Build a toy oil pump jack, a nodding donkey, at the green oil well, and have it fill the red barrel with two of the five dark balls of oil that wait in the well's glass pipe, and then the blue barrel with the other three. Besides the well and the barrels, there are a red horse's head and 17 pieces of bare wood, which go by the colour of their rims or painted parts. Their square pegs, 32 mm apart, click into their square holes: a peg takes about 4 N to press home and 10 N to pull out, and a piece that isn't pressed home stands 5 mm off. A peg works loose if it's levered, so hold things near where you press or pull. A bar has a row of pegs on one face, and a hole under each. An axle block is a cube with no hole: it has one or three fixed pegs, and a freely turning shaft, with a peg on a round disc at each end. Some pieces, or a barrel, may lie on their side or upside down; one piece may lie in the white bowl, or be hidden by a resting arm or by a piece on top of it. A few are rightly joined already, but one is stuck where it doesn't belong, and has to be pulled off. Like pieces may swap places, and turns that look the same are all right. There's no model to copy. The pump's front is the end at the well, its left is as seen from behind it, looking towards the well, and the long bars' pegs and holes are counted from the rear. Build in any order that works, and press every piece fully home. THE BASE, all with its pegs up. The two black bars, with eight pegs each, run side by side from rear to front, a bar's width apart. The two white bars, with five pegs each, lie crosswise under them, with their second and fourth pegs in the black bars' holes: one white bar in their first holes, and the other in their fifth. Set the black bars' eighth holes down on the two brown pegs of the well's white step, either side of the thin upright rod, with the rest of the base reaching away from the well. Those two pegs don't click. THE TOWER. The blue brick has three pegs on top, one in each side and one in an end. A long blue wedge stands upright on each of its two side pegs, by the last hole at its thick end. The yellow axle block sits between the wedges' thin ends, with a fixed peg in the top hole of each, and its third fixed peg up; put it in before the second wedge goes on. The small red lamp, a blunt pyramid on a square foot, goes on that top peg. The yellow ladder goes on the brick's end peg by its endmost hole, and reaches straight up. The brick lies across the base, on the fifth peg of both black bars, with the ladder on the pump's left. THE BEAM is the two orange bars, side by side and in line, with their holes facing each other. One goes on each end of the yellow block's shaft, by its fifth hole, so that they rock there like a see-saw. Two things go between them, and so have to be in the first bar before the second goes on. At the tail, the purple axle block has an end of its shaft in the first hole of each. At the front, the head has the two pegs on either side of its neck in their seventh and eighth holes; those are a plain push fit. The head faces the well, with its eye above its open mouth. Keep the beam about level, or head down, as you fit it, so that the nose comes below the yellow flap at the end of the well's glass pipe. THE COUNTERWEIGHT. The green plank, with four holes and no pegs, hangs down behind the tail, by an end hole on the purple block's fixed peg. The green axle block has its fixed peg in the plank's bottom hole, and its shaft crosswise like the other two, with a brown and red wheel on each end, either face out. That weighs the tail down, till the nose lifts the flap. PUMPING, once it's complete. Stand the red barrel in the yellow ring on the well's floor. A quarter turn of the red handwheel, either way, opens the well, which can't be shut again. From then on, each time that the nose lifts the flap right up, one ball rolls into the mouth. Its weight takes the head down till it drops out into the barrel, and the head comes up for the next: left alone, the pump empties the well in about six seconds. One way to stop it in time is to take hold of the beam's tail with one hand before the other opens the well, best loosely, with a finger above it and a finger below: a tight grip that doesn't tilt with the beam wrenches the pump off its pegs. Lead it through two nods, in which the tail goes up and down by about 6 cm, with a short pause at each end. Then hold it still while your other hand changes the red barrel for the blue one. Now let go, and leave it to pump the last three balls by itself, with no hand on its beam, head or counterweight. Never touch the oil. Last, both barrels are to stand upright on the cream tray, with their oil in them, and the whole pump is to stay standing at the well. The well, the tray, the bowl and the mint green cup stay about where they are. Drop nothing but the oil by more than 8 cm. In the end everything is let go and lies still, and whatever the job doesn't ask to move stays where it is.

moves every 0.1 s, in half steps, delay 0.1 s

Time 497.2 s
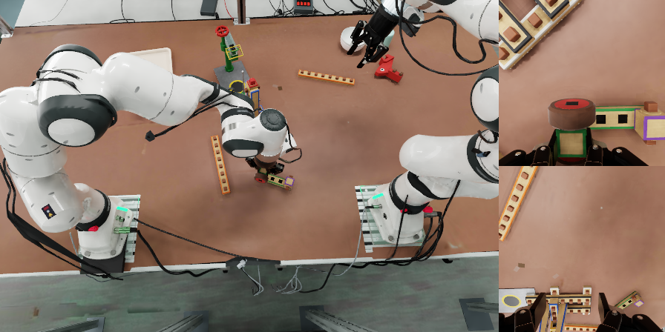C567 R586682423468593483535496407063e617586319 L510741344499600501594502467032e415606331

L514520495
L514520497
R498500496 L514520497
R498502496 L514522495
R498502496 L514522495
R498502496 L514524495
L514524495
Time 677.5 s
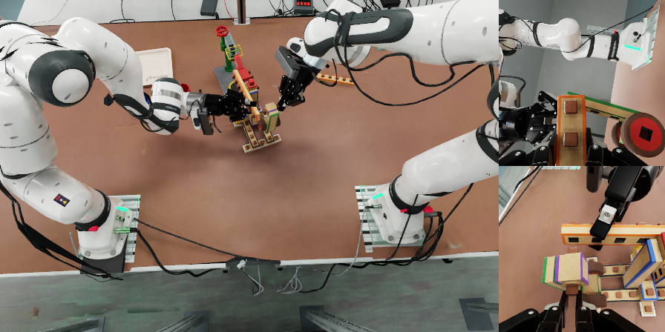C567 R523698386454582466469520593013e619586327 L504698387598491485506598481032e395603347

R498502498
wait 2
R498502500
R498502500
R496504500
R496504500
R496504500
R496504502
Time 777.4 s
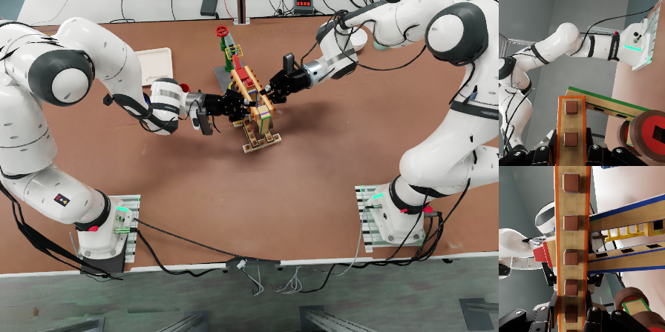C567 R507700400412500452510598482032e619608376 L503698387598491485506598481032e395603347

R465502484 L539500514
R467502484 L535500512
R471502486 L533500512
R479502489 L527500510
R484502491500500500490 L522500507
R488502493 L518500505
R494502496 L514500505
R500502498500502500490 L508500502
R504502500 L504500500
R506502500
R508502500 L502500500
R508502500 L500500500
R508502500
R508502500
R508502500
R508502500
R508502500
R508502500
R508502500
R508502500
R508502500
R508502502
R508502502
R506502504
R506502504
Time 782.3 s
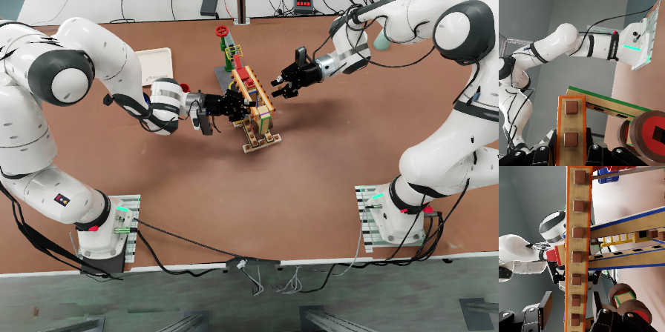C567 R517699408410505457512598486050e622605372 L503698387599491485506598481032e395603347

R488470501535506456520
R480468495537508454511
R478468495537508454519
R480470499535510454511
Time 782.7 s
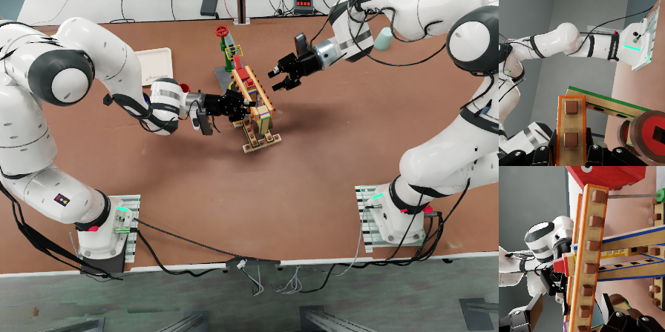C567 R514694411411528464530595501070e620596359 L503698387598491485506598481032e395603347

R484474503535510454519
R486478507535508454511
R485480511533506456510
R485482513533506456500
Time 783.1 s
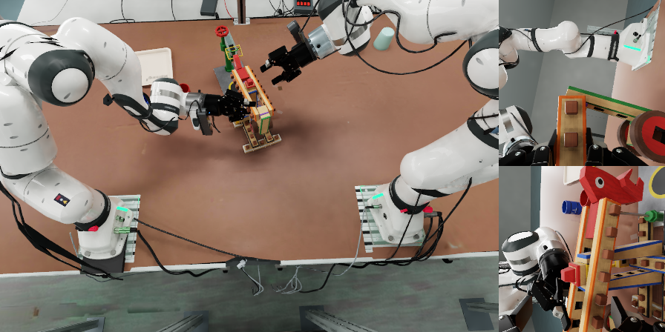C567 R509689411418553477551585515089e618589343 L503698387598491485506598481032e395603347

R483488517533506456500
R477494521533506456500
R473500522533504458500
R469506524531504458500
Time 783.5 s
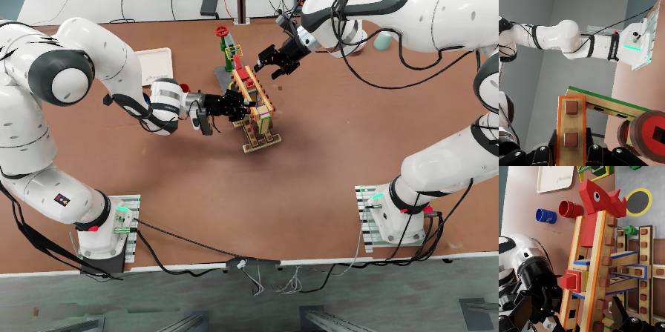C567 R507687412433574491570567526090e617587335 L503698387598491485506598481032e395603347

R468510526529504458500
R464512530528504460500
R460514532528504460500
R454518535526502459500
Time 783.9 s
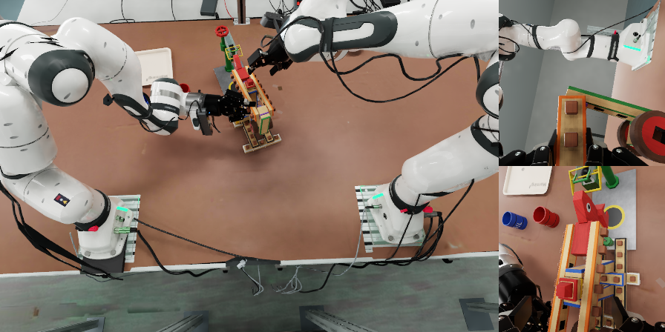C567 R504687413453588507584542533090e615588333 L503698387598491485506598481032e395603347

R452522537522502463500
R454526537518502467500
R464528540512502469500
R472526540510502471500
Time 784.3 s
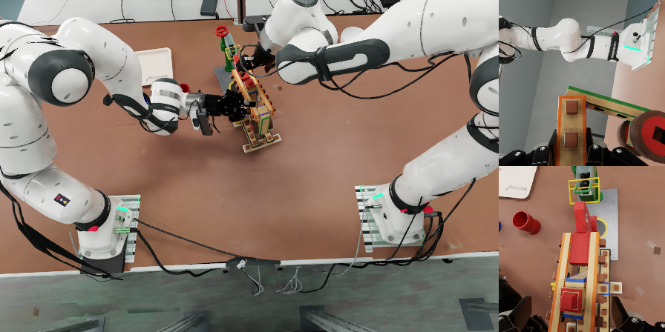C567 R499687414470593521591520536090e612589337 L503698387598491485506598481032e395603347

R474524541510502471500
R476522541510502471500
R478522539510502475500
R480522539507502478500
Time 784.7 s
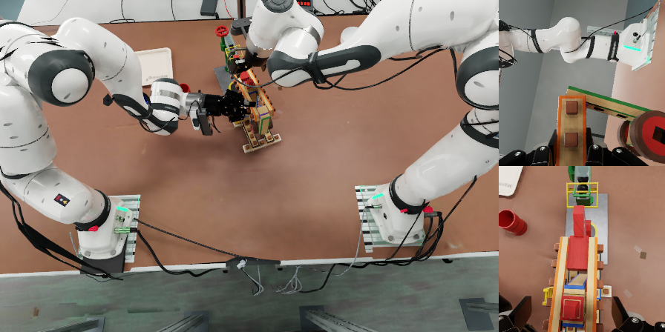C567 R497688415483595527593506537090e608591342 L503698387598491485506598481032e395603347

R486522537505502484500
R490522537503504488500
R494520536503504490500
R498520534502502492500
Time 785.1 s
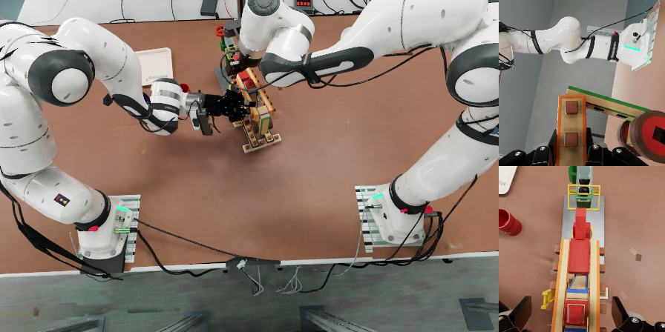C567 R495688416488595529593501537090e605593344 L503698387598491485506598481032e395603347

R498518532500502492500
R498518530500502492500
R494516528
R491514519
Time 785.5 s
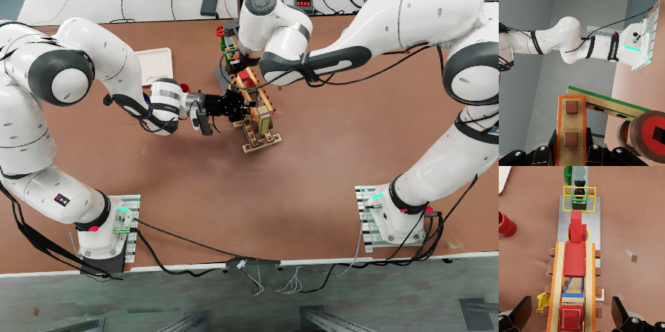C567 R495689418491595530593498536090e604594346 L503698387598491485506598481032e395603347

R491510510
R496502502
R500496498
R504492496
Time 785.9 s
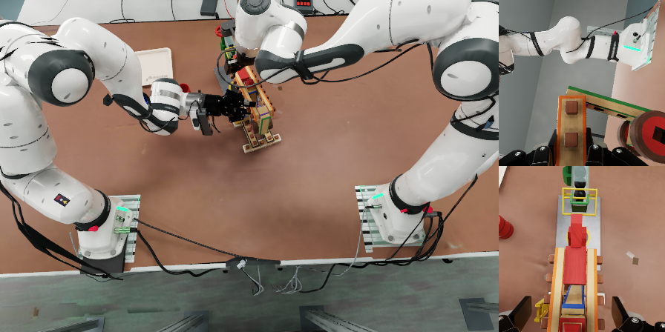C567 R494692421492595529593497536090e602596349 L503698387598491485506598481032e395603347

R506492496
R508494496
R508494496
R508494496
R508494496
R508496496
R508496496
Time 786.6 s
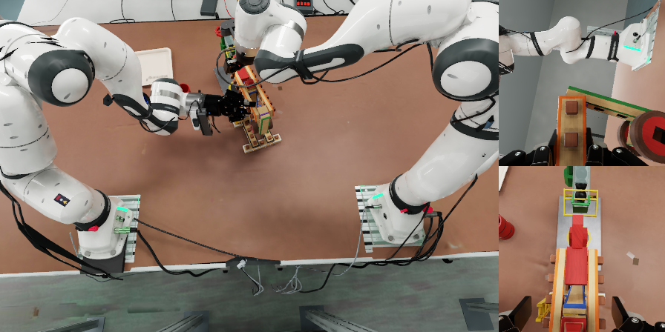C567 R493691421492595530593497536090e602596349 L503698387598491485506598481032e395603347

R508500496
R506502496
R504502498
R502502500
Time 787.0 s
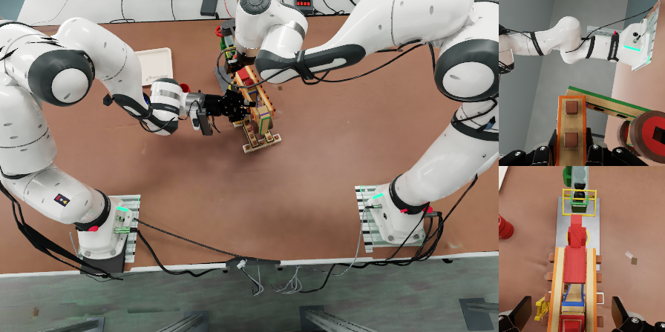C567 R494691420492595530593497536090e603595348 L503698387598491485506598481032e395603347

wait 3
R498506504
R498514506
R493528510
R489540515
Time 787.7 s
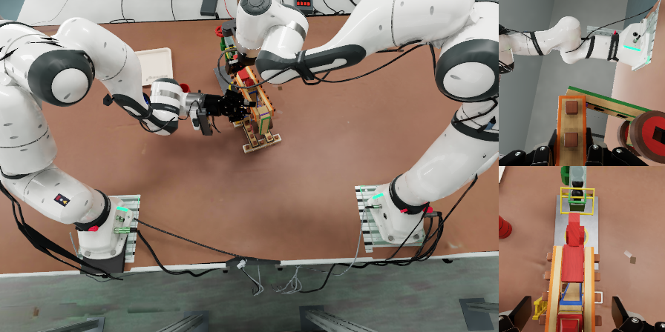C567 R495691420493595530594496535090e603595348 L503698387598491485506598481032e395603347

R485550519
R479554521
R475554519
R473550516
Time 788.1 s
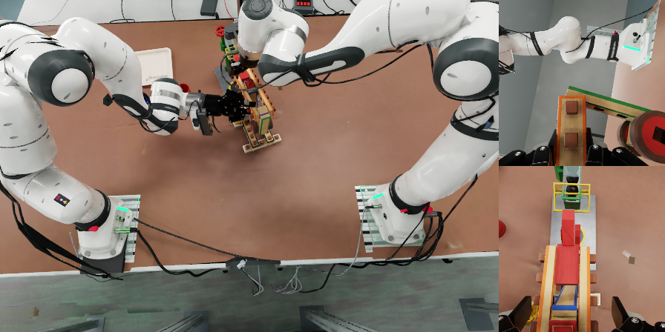C567 R496696422493595530594496535090e602596349 L503698387598491485506598481032e395603347

R473544514
R473538514
R473532512
R473530512
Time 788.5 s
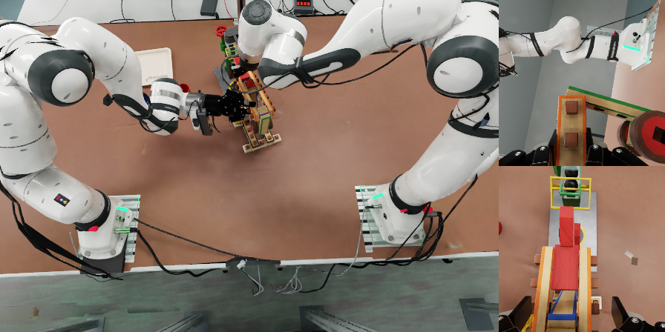C567 R496700423493595530594496535090e601597352 L503698387598491485506598481032e395603347

R471530512
R471528510
R471526510
R471522508
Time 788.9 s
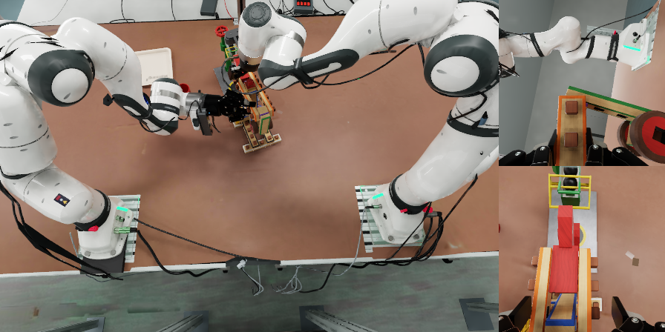C567 R496702424493595530594496535090e601598352 L503698387598491485506598481032e395603347

R471520508
R471518508
R471516508
R475514509
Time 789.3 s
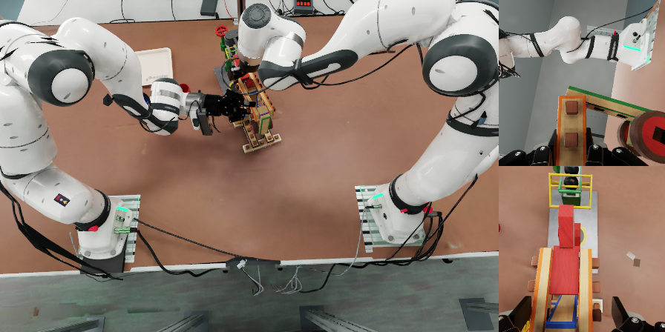C567 R495703424493595530594496535090e600598353 L503698387598491485506598481032e395603347

R480510507
R488506505
R496500504
R500496502
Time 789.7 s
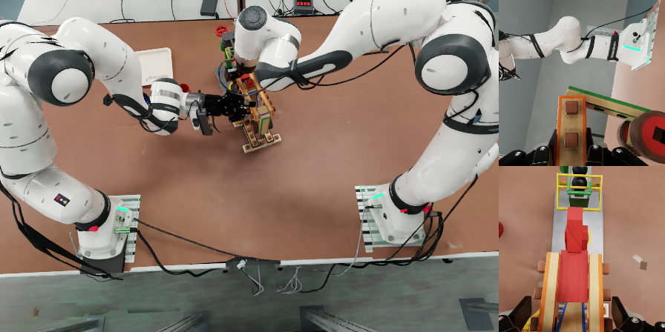C567 R492705425492595530593497536090e598600355 L503698387598491485506598481032e395603347

R504494500
R504494498
R506496496
R506498496
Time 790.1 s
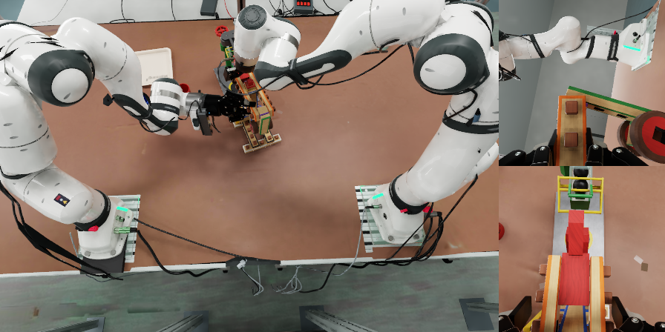C567 R492705425491595530593497535090e598601356 L503698387598491485506598481032e395603347

R506498496
R506498496
R506498496
R506498496
R506498496502500500460
R506498496502500500460
R506498496500502500460
R506496496500502502460
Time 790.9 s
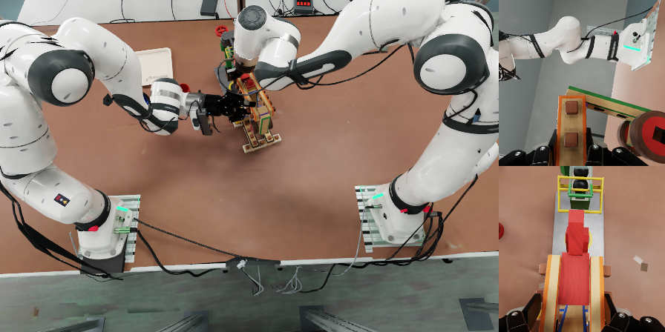C567 R492705425492595530593497536070e598601355 L503698387598491485506598481032e395603347

R502498494500500502460
R502498496500500502460
R502498496500500502460
hold
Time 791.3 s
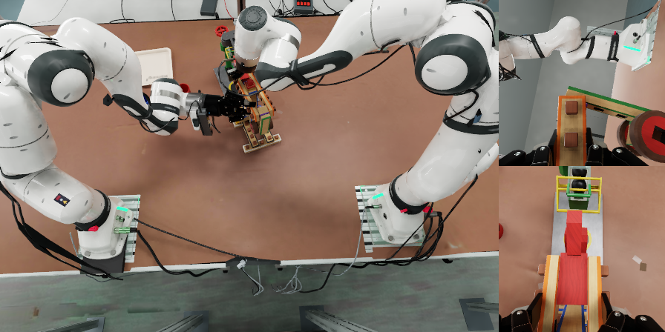C567 R492705425491595530593497535067e598600355 L503698386598491485506598481032e395603347

hold
L500500504
L500500506
L498500506
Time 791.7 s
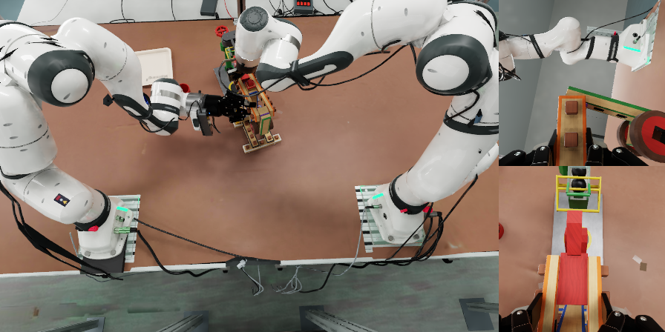C567 R493705425491595531594497535067e599600355 L504698386598491485506598481032e395603347

L498500506
L498500506
L498500506
L500500506
L500500506
L500500506
L500500504
L500500504
L500498504
L500498504
L500498504
L500498504
R500498498498500500523 L500498504
R500498498498500500523
R500498498500500498523
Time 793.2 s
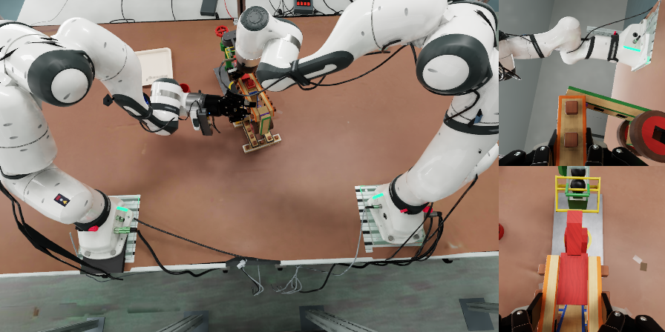C567 R493705425491595530594498535070e599600355 L503698386598491485506598481032e395603347

R500500498500500498517
R502506500 L504500492
R504512502 L505500490
R502512504 L505500490
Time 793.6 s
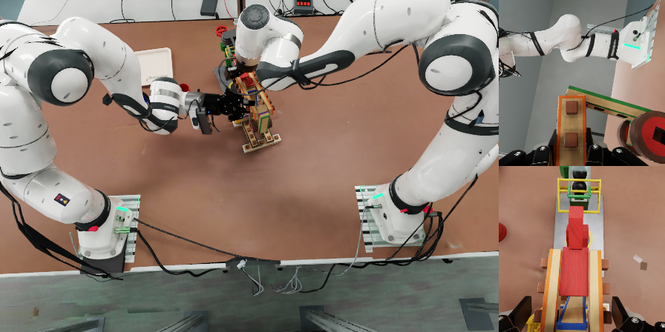C567 R493703424490595530594498535090e599599354 L503698388599491486506598481032e394603347

R500510506 L504500492
R498508506 L504500492
R496506506 L504500492
R494506506 L504500494
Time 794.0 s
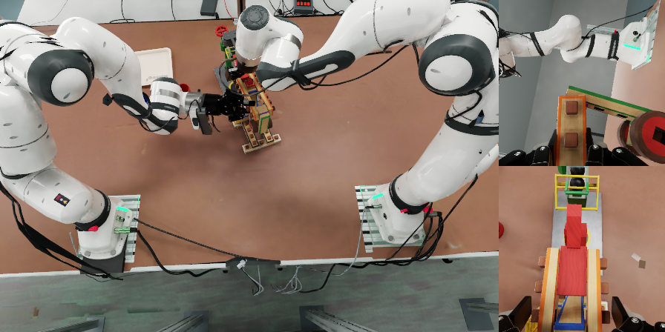C567 R493704424491595530594498535090e599599354 L503698387599491486506598481032e395603347

R494506506 L502500496
R494498504
R494488500 L502502496502500500490
R496466494 L502504496506500502490
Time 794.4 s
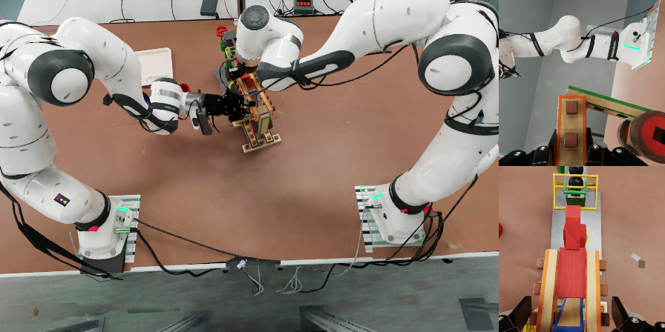C567 R494704424492595530594497535090e599599354 L503698387599491485506598481032e395603347

R499448486 L502506496508500502490
R501430478 L502510496514500505490
R506420472502498500500 L502514496516500507490
R510432475 L502512496516500505490
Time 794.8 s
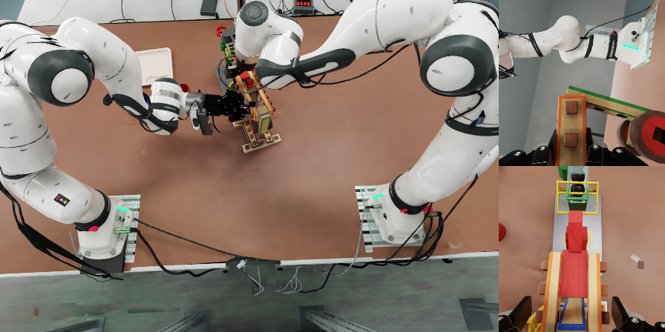C567 R493700424491595530594498535090e600598353 L503698387599492485505598483032e395603347

R511444477 L502514496518500507490
R513456479 L500516496519500509490
R511472481 L500520496523500509490
R511480483 L498522496525500512490
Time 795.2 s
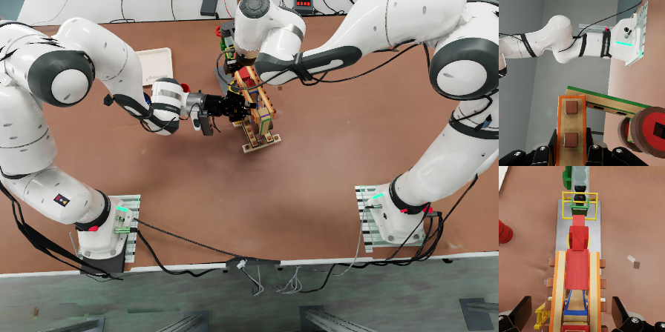C567 R493693422491595531594497535090e601596350 L504700387599495486503599489032e395603347

R511486485 L498522496525500512490
R511486485 L498522496527500512490
R511486485 L498524496527500512490
R511486487 L496522498527500512490
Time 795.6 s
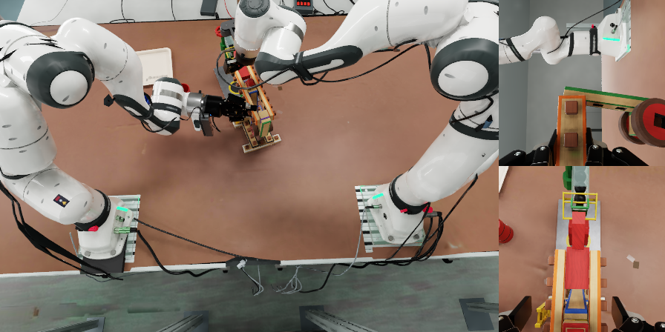C567 R493692422491595531594497535090e602596349 L504703387599501486499600499032e395602346

R511488489 L496522498525502512490
R509490490 L496520498525502512490
R506494494 L496520498523502509490
R504500498 L496518500521502509490
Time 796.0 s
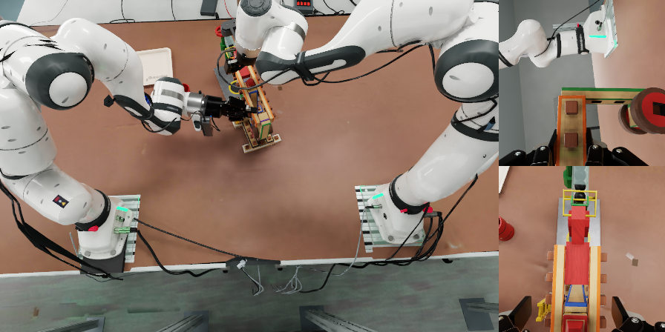C567 R494691420491595531593497535090e603595348 L504706387599506487495599510032e396602345

L496516500519502509490
R500504504 L496516500518500509490
R498502504 L496512498516500507490
R496500504 L496510498514502507490
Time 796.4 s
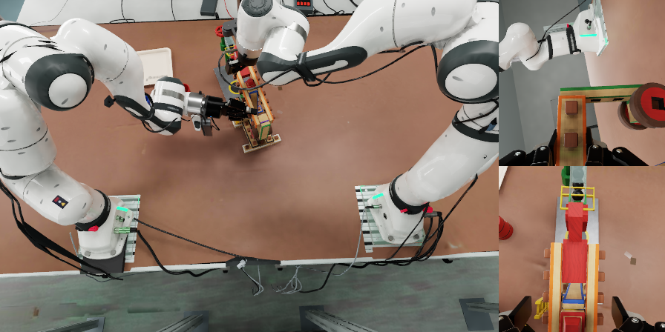C567 R495691420492595531594497535090e603594347 L504708387599510487493598517032e396602344

R494500502 L496508498510502505490
R494500502 L498506498508502504490
R494502502 L498504498506502504490
R494502502 L498504498506502504490
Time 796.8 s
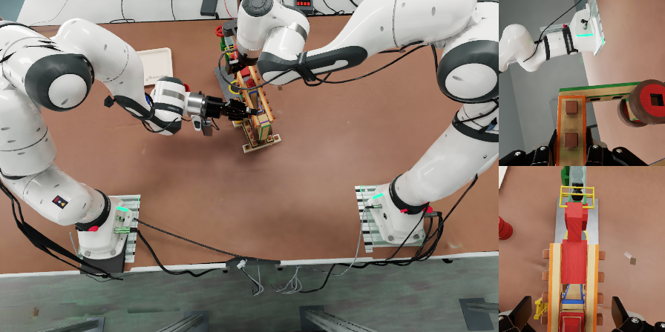C567 R495691420492595531594497535090e603594347 L504708387599511487492598519032e396602344

R494502502 L498504498506500504490
R494502502 L498502498
R494502502
R494502502 L498498496
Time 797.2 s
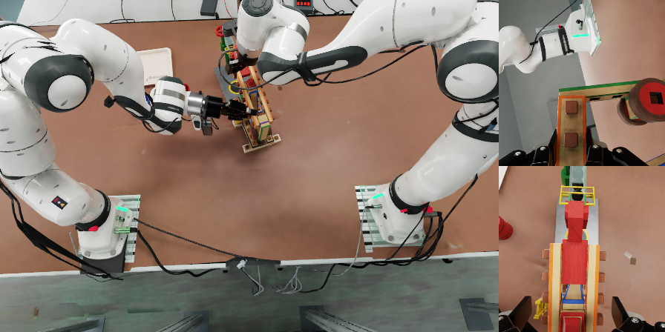C567 R495691420492595531594497535090e603594347 L504709387598513488490597522032e396601343

R494502504 L498498496
R494502504 L498498496
R494502502 L498498496
R496502502 L498498496
R496502502 L498498496
R496502502 L498498496500500498526
R496502502 L498498498500500498526
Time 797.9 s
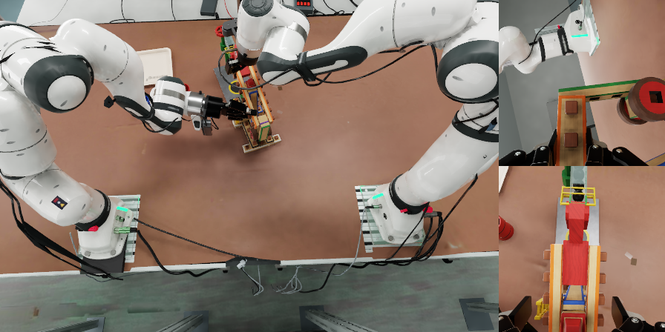C567 R495691420491595531593497535090e603595347 L504709387598513488490597522032e396601343

L498498498500500498526
L498500500498500500518
L498502504498500500506
L498506506
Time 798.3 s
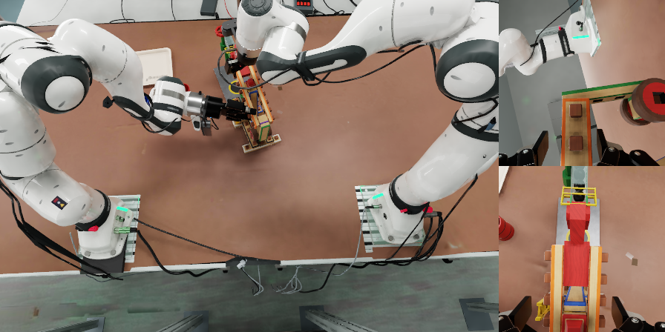C567 R494691420491595531594497535090e603595348 L504708386598513487490597523058e396601342

L500506506
L500506506
L500506506
L500506506
L500506506
L500506504
L494506504
L488504505
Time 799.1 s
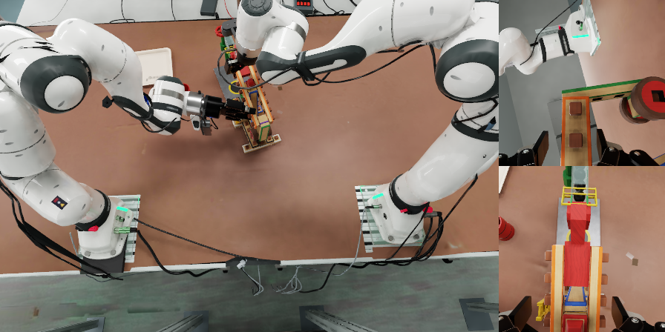C567 R494691420491595531594498535090e603595348 L503708387598513487490597523058e396601342

L470502506
L453498509
L437492512500498502500
L427484514
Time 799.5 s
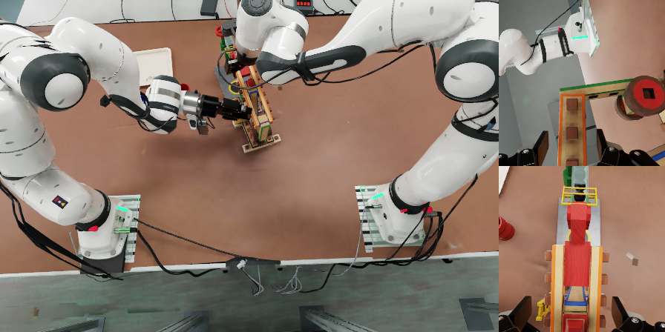C567 R494691420491595531593498535090e603595348 L499709388598513487490597523058e394600343

L421460517510498507500
L419436521519500511500
L418408529529502516510
L416390535537502522510
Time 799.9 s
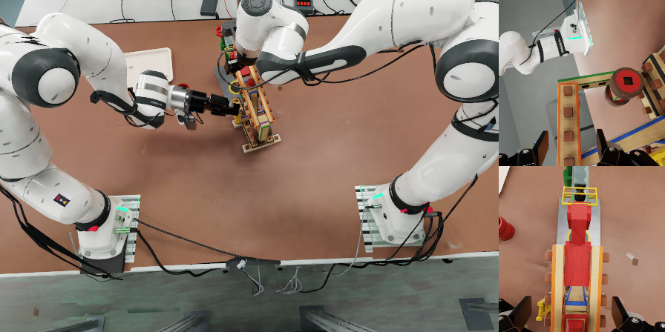C567 R494691420491595531593498535090e603595348 L488707392598517487487595527058e389598341

L416382539543502527516
L415378541545502527507
L415380541545504527512
L415384541545504527506
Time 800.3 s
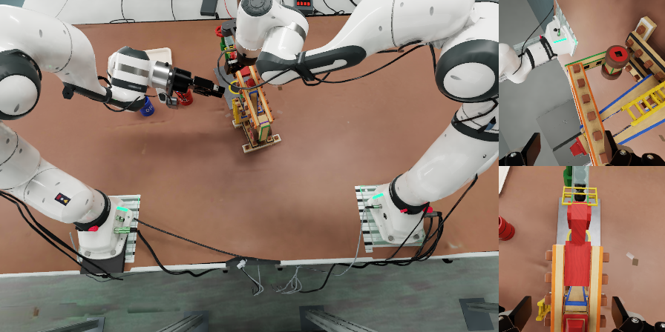C567 R494691420491595531593498535090e603595348 L476692400594531488478586547074e380590328

L417390543545506527511
L419390547545508527506
L425404552543508527505
L431420556541510526500
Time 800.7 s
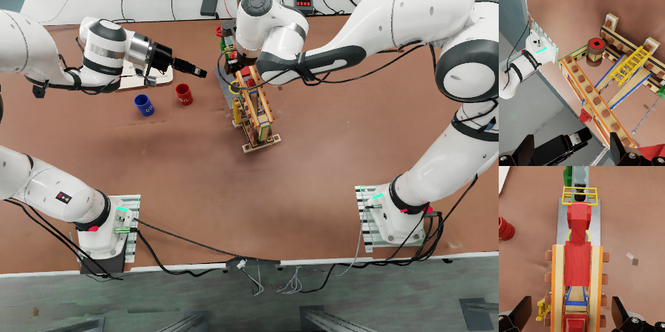C567 R494691420491595531593498535090e603595348 L462678406588546491470569566085e371586315

L455446543529506518500
L461486542527508518500
L459520542527510518500
L470524536523508513500
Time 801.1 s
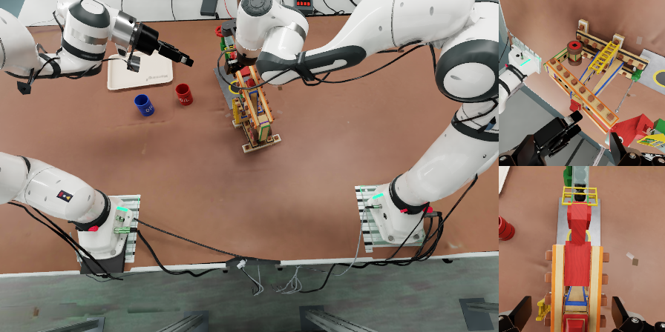C567 R494691420491595531593498535090e603595348 L452672412582557494467555577085e368586310

L470540540523510511500
L471558542523510513500
L469576546525512515500
L467586548525514515500
